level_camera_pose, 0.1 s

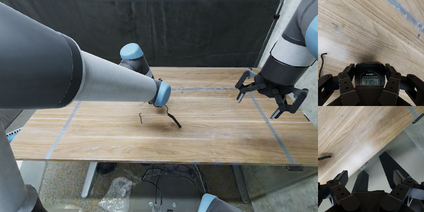R 278 316 294, -1 100 0, 73 1 -68, 85. L -21 525 555, 29 95 15, 83 -32 46, 56. Camera 621, 0 72 69, 100 1 0
R569579323499600500573501432085 L495631389529595515583468546056

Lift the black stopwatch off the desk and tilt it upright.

L495628389532593517581464546016
